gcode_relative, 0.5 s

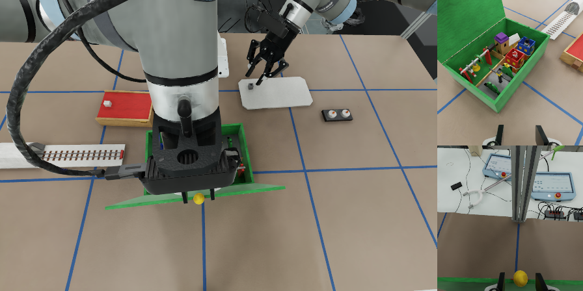R 740 -8 360, 42 3 -91, 7 -100 0, 44. L 348 172 232, 36 -44 -82, -77 -63 0, 44. Camera 804 7 707, -41 7 -91, 6 100 5

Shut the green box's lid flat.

T1 G91 G1 X2.0 Y-0.5 Z-3.9 A0.0 B0.0 C0.0 S43.8
T2 G91 G1 X0.0 Y0.0 Z0.0 A0.0 B0.0 C0.0 S44.0
